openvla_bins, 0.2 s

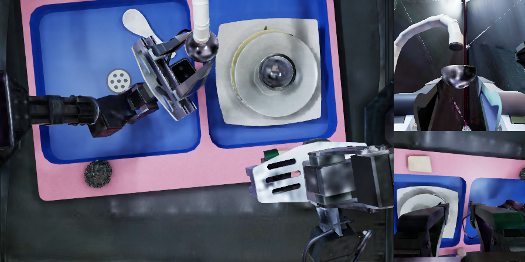R 115 46 570, -21 3 98, -96 18 -22, 26. L 4 -126 617, 66 -41 -63, 53 85 0, 43. Camera 859, 1 1 -100

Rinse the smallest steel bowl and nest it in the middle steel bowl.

121 117 125 128 128 128 111 128 135 126 129 127 133 150
